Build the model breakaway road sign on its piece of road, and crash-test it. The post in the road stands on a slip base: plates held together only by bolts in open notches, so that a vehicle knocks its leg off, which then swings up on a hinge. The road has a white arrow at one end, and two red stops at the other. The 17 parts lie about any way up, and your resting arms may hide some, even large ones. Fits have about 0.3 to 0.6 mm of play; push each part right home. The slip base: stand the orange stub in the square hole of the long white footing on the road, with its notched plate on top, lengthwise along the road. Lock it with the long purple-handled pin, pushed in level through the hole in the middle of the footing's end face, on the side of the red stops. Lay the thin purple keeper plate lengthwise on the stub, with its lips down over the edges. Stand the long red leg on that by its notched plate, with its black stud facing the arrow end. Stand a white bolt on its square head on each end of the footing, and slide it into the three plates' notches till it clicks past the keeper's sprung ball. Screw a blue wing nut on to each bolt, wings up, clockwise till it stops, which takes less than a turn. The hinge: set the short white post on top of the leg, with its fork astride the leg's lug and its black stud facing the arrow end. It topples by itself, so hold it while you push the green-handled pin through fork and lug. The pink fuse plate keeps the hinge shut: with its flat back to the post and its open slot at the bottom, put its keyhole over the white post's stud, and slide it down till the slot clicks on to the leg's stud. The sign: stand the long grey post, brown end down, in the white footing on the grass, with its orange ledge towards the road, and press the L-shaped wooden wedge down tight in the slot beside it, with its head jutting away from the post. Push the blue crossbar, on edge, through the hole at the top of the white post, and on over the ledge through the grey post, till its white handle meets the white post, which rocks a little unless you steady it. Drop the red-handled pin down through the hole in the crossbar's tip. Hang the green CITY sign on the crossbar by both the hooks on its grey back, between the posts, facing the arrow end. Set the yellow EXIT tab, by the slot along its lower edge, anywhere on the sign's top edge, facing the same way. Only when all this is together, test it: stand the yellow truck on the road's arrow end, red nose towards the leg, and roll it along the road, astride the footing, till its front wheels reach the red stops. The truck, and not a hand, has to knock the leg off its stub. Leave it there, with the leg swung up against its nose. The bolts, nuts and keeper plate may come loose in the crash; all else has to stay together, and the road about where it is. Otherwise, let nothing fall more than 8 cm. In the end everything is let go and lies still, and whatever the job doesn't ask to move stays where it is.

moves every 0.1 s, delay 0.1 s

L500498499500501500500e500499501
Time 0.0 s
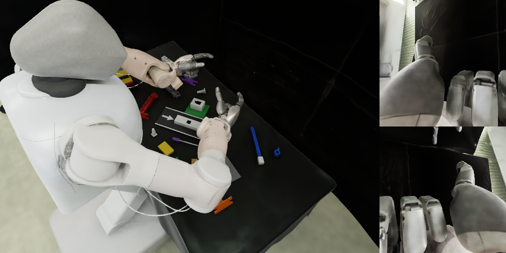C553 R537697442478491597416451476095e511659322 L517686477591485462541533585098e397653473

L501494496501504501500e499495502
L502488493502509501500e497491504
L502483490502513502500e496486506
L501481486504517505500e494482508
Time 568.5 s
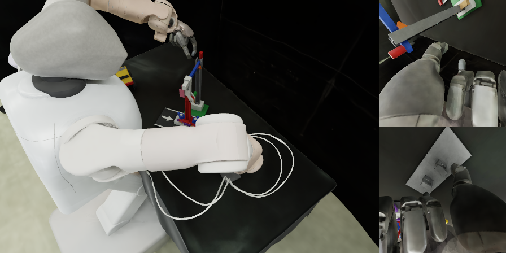C553 R534728377522597512547500412074e517613321 L499679485523587456531536588040e395607476

R502507502
R502507502
R501506501
R501506501
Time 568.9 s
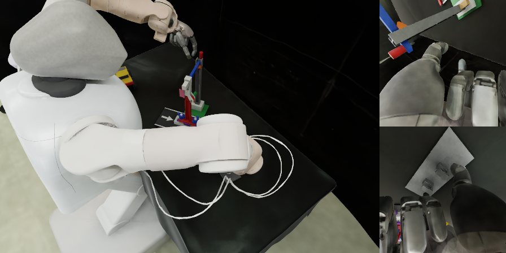C553 R535731377522597512547500412074e517615323 L499679485523587456531536588040e395607476

R501504501
R501501501500500500481
R501500501500500500481
R500500500500500500494
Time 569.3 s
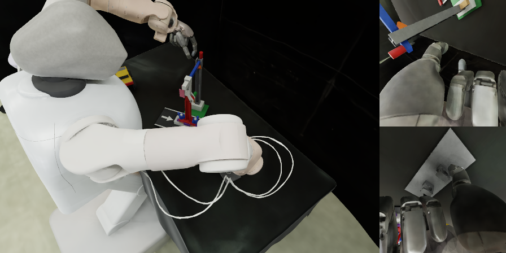C553 R535733378522597512547500412063e517617323 L499679485523587456531536588040e395607476

hold
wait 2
R500500500500500500487
R500499500500500500487
R500498500500500500487
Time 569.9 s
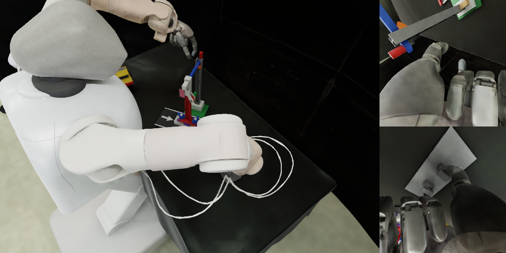C553 R535732378522597512547500412060e517616323 L499679485523587456531536588040e395607476

R500497500
R500491500
R500487500
R501486500
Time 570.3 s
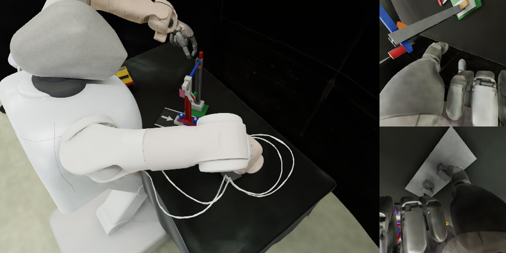C553 R535730378522597512547500412060e517615323 L499679485523587456531536588040e395607476

R500490500
R500496500e499499493
Re500502495
hold
